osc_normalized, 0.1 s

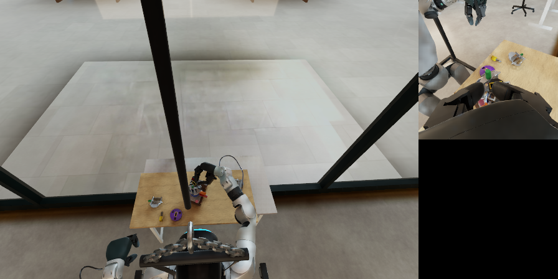R 366 3 246, -51 70 -49, 82 57 -5, 11, tips -24 70 123, -24 88 121, -58 39 54. L 106 266 168, 10 -31 -95, 99 -7 13, 22, tips 13 66 125, 12 90 123, 46 35 50. Camera -75 -17 1056, 66 -4 -75, -5 -100 1

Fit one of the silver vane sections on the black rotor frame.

[-0.024, 0.035, 0.041, -0.097, -0.101, 0.068, 0.81, 0.000, 0.000, 0.000, 0.000, 0.000, 0.000, 0.000, 0.000, 0.000, 0.141, 0.018, -0.019, -0.109, -0.002, -0.024, 0.45, 0.000, 0.000, 0.000, 0.000, 0.000, 0.000, 0.000, 0.000, 0.000]
